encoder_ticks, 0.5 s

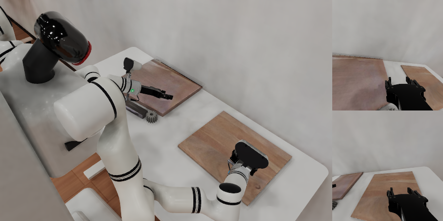R joints -1 114 -49 -70 71 62 -62, 407 -404 114, 81 21 -55, 9 -96 -25, 59. L joints -9 -129 114 81 -11 -24 -19, 462 21 113, 76 -42 -50, -28 -90 33, 59. Camera -174 -562 894, 52 47 -71, 68 -73 1
2034,3342,1488,1252,2858,2750,1345,59,1951,577,3341,2969,1923,1772,1830,59

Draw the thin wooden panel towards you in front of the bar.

2087,3214,1423,1286,2743,2808,1527,59,1780,575,3384,2949,1926,1593,1666,59
